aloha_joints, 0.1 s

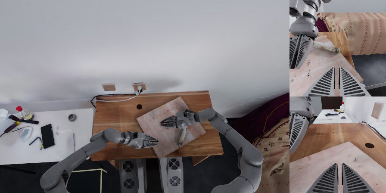R joints -26 -60 -84 -80 49 8 56, 519 -88 60, 8 84 -53, 100 -9 0, 10. L joints 37 69 72 -118 -44 12 -43, 383 -32 91, -4 -84 -54, -100 5 0, 11. Camera 80 50 1302, 47 -2 -88, -6 -100 -1
[0.653, 1.198, 1.257, -2.054, -0.767, 0.205, -0.743, 0.09, -0.460, -1.056, -1.460, -1.392, 0.850, 0.132, 0.980, 0.09]

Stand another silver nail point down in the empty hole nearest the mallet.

[0.653, 1.198, 1.257, -2.054, -0.767, 0.205, -0.743, 0.10, -0.493, -1.187, -1.456, -1.497, 0.884, 0.141, 0.929, 0.10]
